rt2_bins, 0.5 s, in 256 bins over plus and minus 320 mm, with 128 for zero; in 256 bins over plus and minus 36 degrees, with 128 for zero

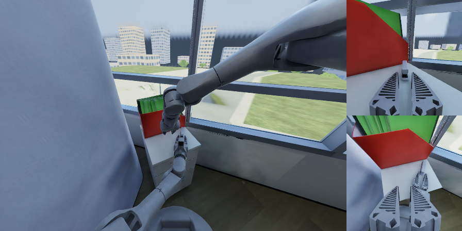R 532 52 196, 46 9 -88, 18 -98 0, 38. L 666 -52 23, 97 -13 -20, -13 -99 1, 44. Base. Camera 50 25 637, 84 0 -54, 0 -100 1

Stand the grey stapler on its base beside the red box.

0 128 128 128 128 128 128 170 119 129 137 128 129 128 160 128 128 128
